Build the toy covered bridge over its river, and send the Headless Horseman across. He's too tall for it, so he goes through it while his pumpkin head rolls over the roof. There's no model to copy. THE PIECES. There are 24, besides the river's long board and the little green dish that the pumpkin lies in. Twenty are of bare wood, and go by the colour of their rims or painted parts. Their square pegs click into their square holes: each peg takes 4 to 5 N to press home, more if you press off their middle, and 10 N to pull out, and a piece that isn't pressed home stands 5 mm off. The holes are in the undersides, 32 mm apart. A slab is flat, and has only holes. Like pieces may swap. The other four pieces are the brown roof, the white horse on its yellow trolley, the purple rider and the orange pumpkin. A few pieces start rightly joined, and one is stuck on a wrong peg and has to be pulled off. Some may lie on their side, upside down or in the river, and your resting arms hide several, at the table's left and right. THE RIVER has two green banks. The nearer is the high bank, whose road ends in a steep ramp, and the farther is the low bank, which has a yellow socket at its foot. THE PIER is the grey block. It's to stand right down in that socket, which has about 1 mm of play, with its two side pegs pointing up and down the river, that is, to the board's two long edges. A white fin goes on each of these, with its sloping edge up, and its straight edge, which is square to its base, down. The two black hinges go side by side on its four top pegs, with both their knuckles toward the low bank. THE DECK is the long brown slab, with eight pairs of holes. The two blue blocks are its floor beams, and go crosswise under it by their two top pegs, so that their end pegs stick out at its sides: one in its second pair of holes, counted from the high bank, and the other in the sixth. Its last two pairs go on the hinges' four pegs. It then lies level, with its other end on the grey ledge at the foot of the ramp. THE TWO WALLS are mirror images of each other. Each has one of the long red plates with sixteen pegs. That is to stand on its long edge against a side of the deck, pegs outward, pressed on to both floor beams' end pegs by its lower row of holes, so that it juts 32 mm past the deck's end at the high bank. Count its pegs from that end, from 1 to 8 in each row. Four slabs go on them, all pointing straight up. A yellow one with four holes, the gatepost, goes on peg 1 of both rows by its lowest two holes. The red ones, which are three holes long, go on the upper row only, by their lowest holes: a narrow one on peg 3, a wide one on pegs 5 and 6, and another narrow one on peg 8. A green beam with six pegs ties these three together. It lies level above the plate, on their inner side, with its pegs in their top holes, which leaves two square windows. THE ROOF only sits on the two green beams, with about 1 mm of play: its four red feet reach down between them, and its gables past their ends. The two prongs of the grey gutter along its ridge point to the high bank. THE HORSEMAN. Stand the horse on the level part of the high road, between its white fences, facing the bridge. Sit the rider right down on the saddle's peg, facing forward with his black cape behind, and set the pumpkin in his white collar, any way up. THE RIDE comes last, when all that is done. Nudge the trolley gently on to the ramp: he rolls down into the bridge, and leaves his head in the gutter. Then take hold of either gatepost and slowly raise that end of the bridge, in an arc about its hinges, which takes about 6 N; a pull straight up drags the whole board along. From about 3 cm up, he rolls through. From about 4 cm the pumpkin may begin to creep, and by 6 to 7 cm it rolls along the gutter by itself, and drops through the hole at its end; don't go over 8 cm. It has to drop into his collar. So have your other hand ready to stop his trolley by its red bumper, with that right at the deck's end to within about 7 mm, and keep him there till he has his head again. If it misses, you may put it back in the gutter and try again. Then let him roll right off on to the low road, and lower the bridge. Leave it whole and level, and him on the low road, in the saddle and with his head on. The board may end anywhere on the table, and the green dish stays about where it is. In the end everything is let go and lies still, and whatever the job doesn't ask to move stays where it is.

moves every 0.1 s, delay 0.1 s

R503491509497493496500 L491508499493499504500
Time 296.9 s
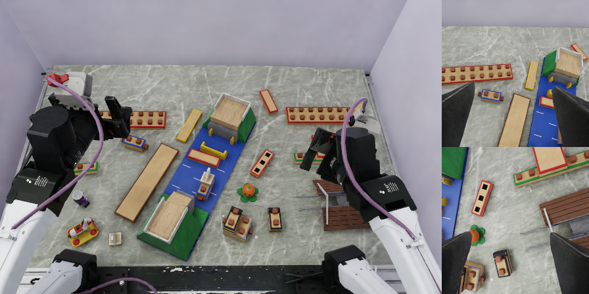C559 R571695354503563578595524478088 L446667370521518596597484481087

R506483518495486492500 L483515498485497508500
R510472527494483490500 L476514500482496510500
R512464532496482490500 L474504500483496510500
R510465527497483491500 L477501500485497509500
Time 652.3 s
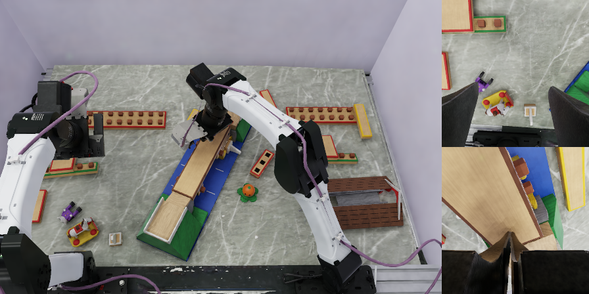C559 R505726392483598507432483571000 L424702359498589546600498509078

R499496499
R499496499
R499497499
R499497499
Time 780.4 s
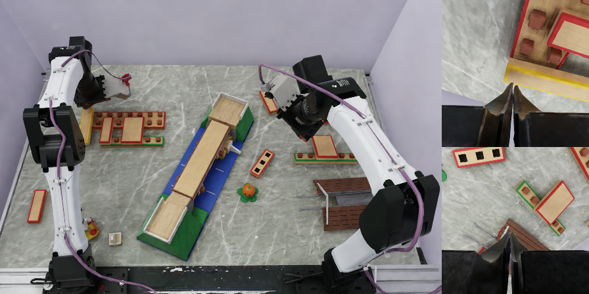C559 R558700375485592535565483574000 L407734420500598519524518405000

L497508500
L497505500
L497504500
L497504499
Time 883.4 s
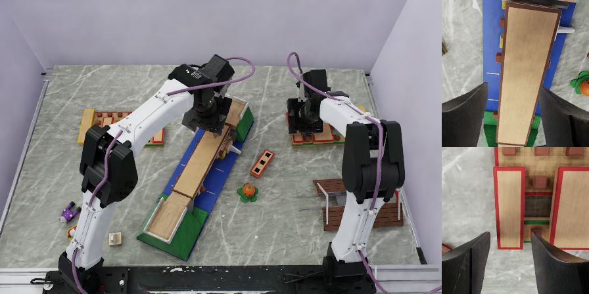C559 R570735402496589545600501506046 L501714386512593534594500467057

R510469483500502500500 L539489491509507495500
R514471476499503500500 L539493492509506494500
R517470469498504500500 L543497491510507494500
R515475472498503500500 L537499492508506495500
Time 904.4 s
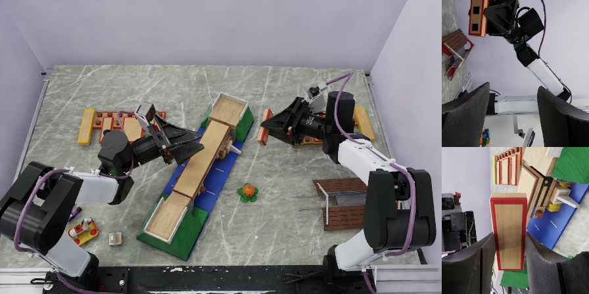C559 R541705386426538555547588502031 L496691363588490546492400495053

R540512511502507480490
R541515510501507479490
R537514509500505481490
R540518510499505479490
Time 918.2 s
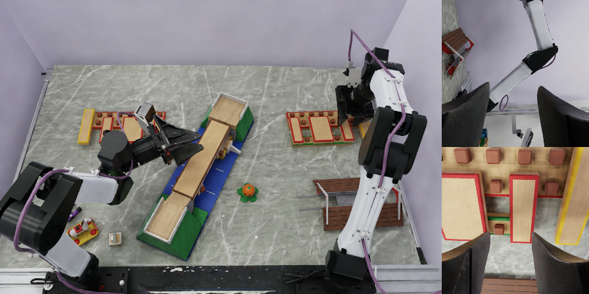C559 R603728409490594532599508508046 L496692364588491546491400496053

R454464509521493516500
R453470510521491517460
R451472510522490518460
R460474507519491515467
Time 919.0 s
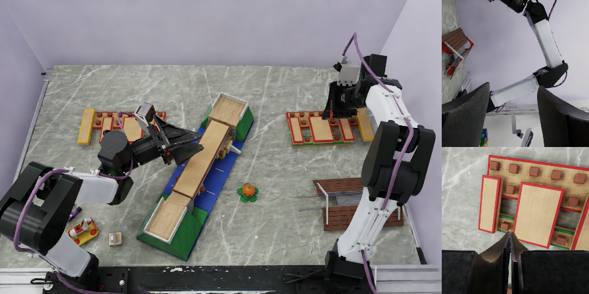C559 R581721407460576551592531524000 L496692364588491546491400496053

R440470506525482522500
R440471505526481522500
R441472504525480521500
R441474502525479521500
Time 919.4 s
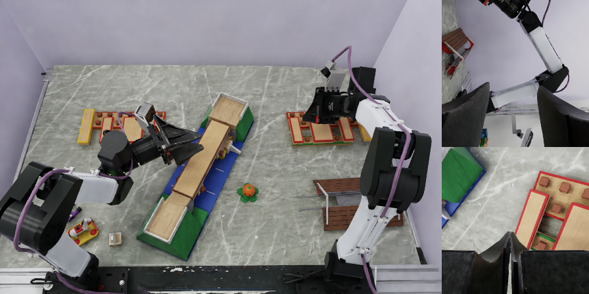C559 R567722406441560554581542541000 L496692364588491546491400496053

R441477501525478520500
R442481500525477520500
R445491498523477519500
R448502496520477517500
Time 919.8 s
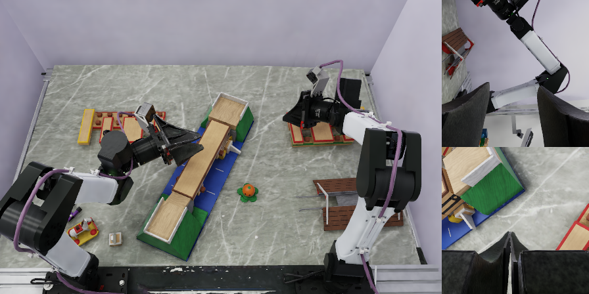C559 R552720406424539551565546561000 L496692364588491546491400496053

R461503495515481513500
R467505494513483511500
R471503495512485510500
R473506494511486509500
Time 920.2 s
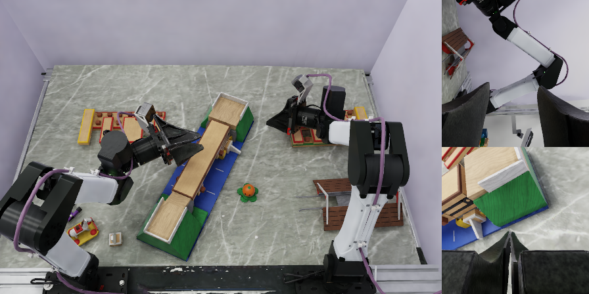C559 R543726406414527544552546572000 L496692364588491546491400496053

R476507491508488507500
R478504491506490506500
R481499493505492505500
R482499494504493504500
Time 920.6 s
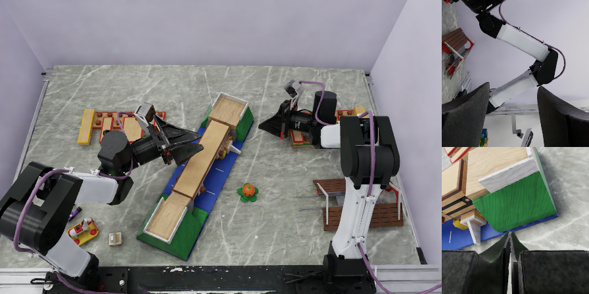C559 R538731405411523539545546576000 L496692364588491546491400496053

R483500494503493503500
R484500494502494503500
R485499495503494503500
R486498497503494503500
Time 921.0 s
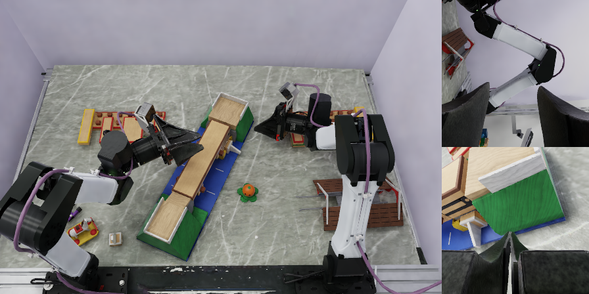C559 R535734404410522537543548576000 L496692364588491546491400496053

R486497497503494503500
R487495498504495502500
R489491499505495502500
R491489500505495502500
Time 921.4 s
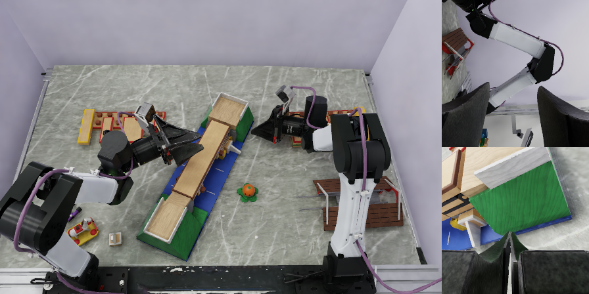C559 R533736403409523535542549576000 L496692364588491546491400496053

R493489500505496502500
R493489500505496502500
R493490499505496502500
R494491499504496502500
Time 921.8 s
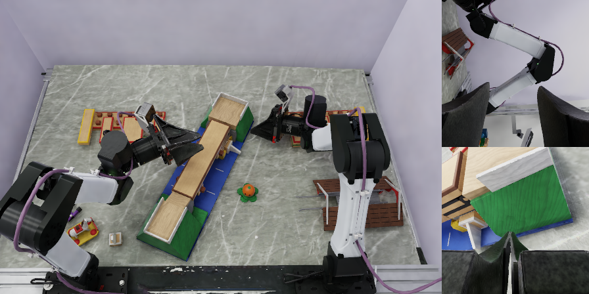C559 R532735404409522535541548577000 L496692364588491546491400496053

R495492499503497502500
R497494500502498501500
R499497500
hold
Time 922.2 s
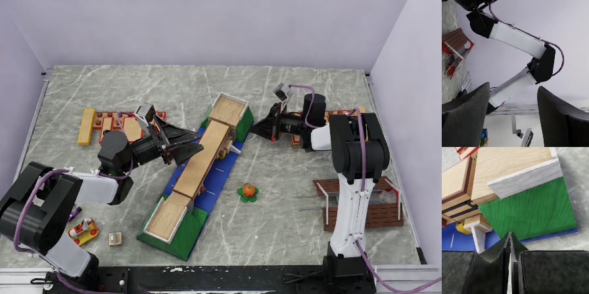C559 R531733403408520533538547580000 L496692364588491546491400496053

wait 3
R497499502
R493499504
R490499505
R489501505
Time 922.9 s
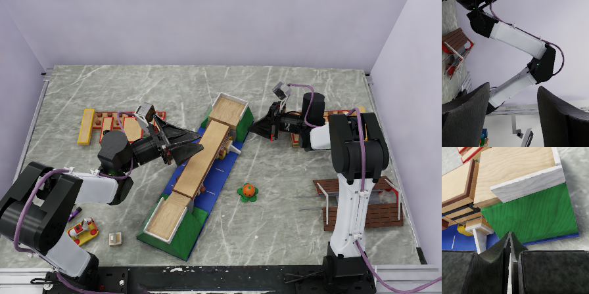C559 R529732404407519532537546581000 L496692364588491546491400496053

R491502504500501500500
R493502505501502500500
R494501505502502500500
R494500506503502500500
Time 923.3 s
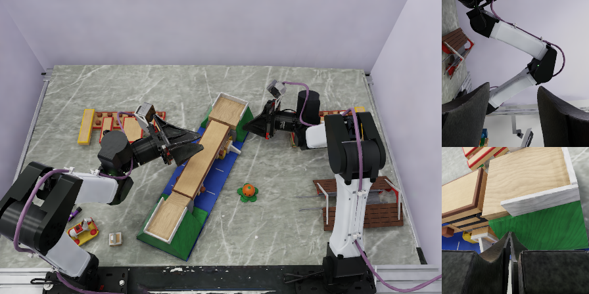C559 R526731404406518530534546582000 L496692364588491546491400496053

R490500506503501499500
R486501506503500499500
R482501507503498499500
R479501507503498499500
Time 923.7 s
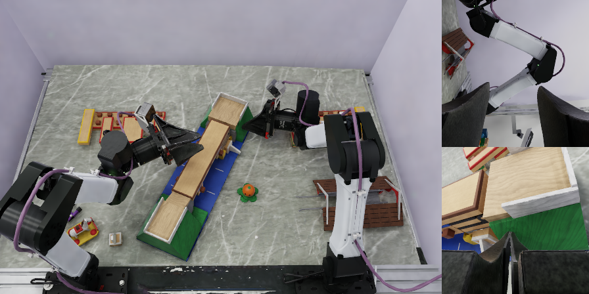C559 R525730404406517529534546582000 L496692364588491546491400496053

R477501506503497499500
R476503503502497498500
R476504502501497498500
R475506501501497498500
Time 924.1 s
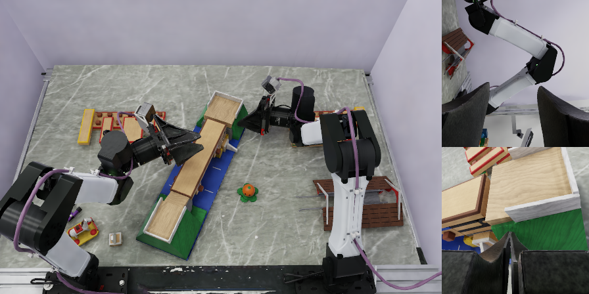C559 R521729406405516527531543585000 L496692364588491546491400496053

R474507500500496498500
R474508499500496498500
R478509498499497498500
R483511496499498498500
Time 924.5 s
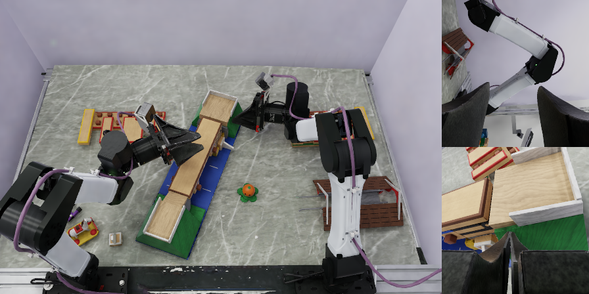C559 R517727408404515524528542586000 L496692364588491546491400496053

R486512495498499498500
R487513494498499498500
R492516494496500497500
R497519494494500497500
R504518492493500497500
R510517490493501497500
R514516488492501497500
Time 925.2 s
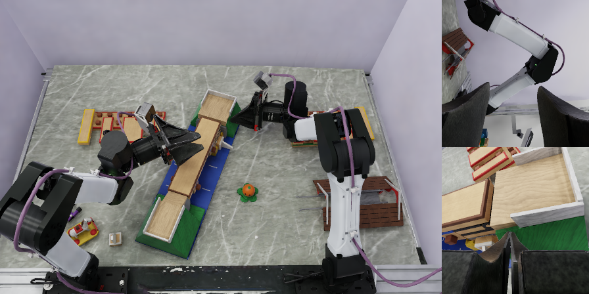C559 R517728408404515524528542586000 L496691364588491546491400496053

R515515488493501497500
R515512488494500498500
R516506490496501498500
R518501492497501499500
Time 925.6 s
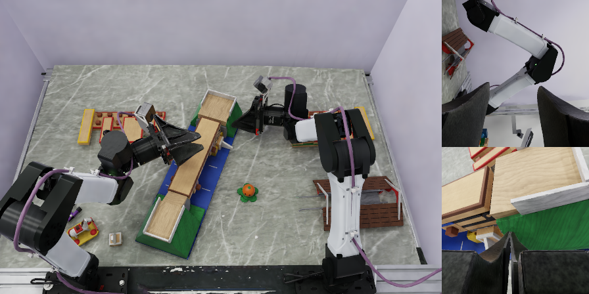C559 R518731405404518522528546585000 L496691364588491546491400496053

R518499492
R517496493
R516493493
R513493494
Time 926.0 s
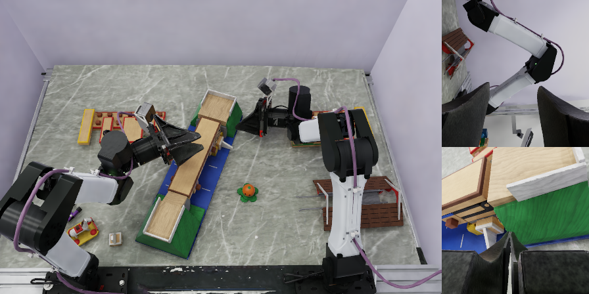C559 R521732404404518522528547584000 L496691364588491546491400496053

R511495494
R509497494
R508497494
R508497495
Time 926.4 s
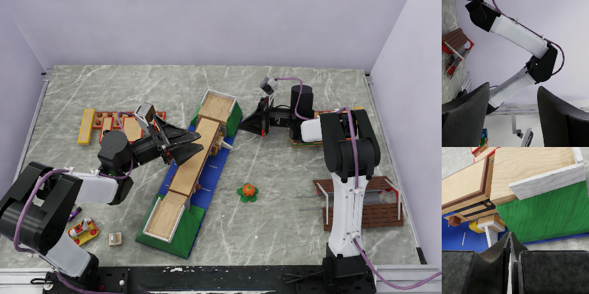C559 R522731404404518522528547584000 L496691364588491546491400496053

R508497495
R507496497
R505498498
R502500499
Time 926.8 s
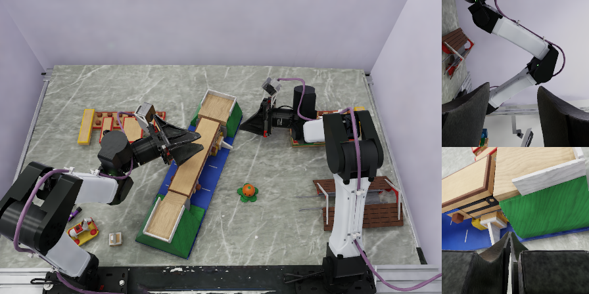C559 R524730403404519523529547584000 L496691364588491546491400496053

R500502499
R500502499
hold
hold
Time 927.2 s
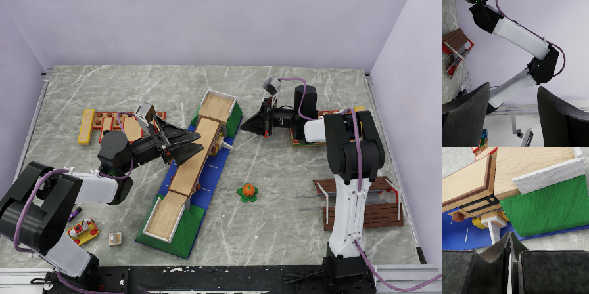C559 R524730403404519523529547583000 L496691364588491546491400496053

L499510497496499505534
L498519493492498510534
L496522489490497515524
L493526487488496517500
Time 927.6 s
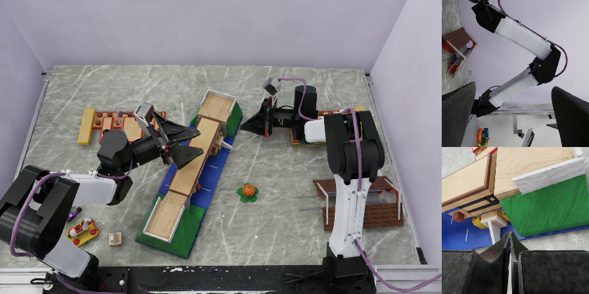C559 R524730403404519523529547583000 L495691362588495547496400497086

L491531487487496519500
L491537486485496521500
L490540485485497523500
L490537484486497523500
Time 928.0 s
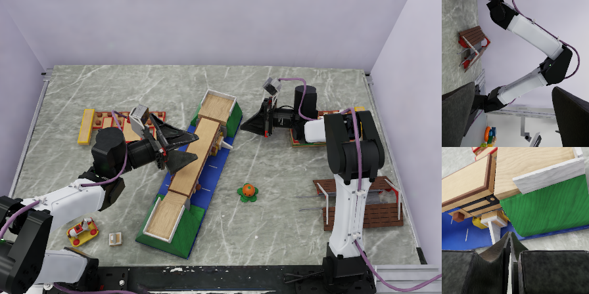C559 R524730403404519523529547583000 L493693358586511549510401503086

L490532484488499524500
L491527484489500524500
L491526482490502526500
L490527479490503527500
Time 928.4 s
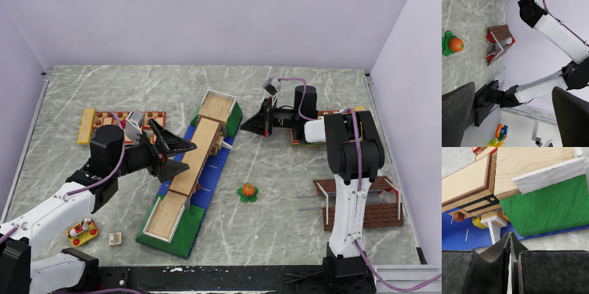C559 R524730403404519523529547583000 L490696355582529550529405509086

L488528476490505529500
L486528475490506531500
L485526474490508532500
L484525473490509532500
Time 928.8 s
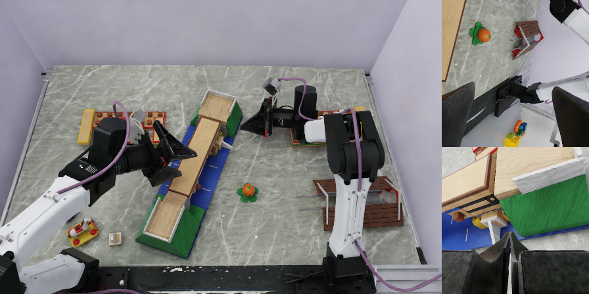C559 R524730403404519523529547583000 L487698351574550545551415511086

L484525473490510532500
L483528473489511532500
L483529473489512532500
L482526474490512532500
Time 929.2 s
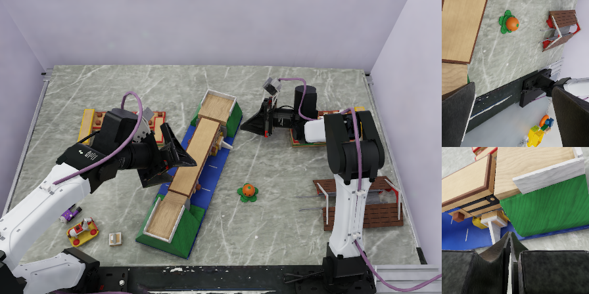C559 R524730403404519523529547583000 L484700346562569536572431509086

L482524475490513531500
L481521475490514531500
L481521475490515530500
L480520475490516530500
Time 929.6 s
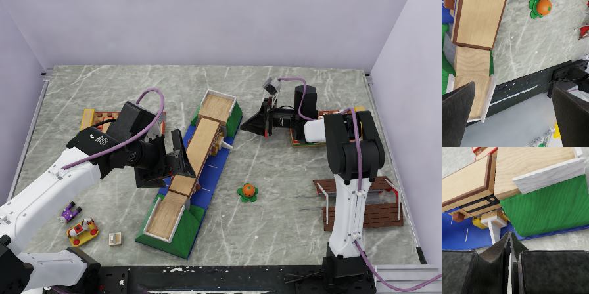C559 R524730403404519523529547583000 L482702342548584526587450501086

L480519474490517529500
L480517475490517529500
L480516475490518529500
L479514476490518529500
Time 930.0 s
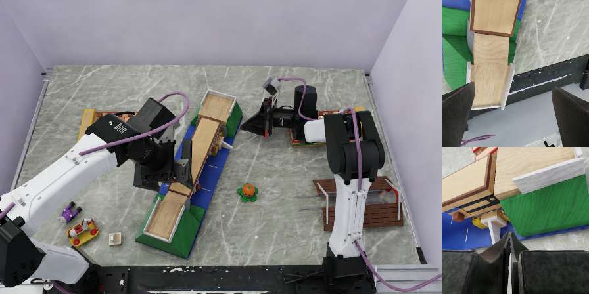C559 R524730403404519523529547583000 L481704338531594515595470488086

L481514478490518528500
L482513479491518526500
L484514482492514521500
L485514484493510517500
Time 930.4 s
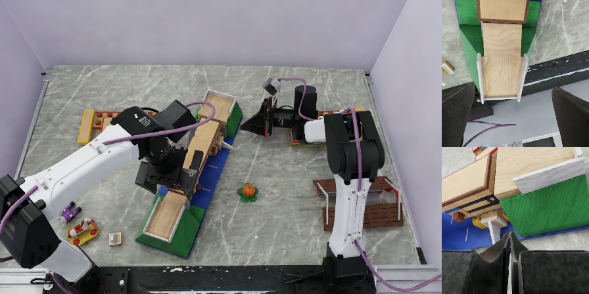C559 R524730403404519523529547583000 L480707335515599506596488473086

L486513487494506513500
L488513488494504511500
L490514488494504511500
L490515488494504510500
